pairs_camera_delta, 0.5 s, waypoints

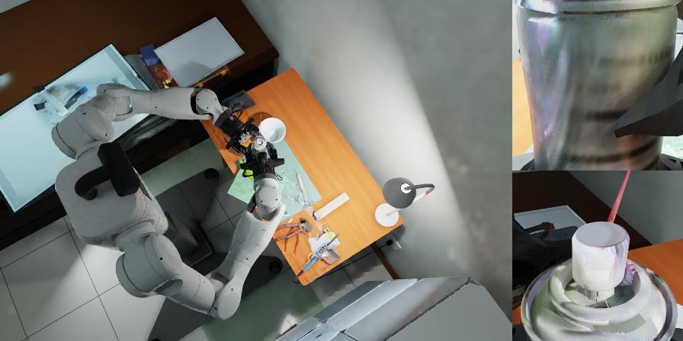R 11 -86 1316, -11 -77 63, 99 -11 4, 51. L 10 -74 1356, 75 66 3, -64 73 -23, 50. Camera 1393, 0 -30 -95

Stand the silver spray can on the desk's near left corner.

R: position x=+0 y=+0 z=+0 grip=+28 | L: rotation rx=+0.1 ry=-0.3 rz=+0.3 grip=-42
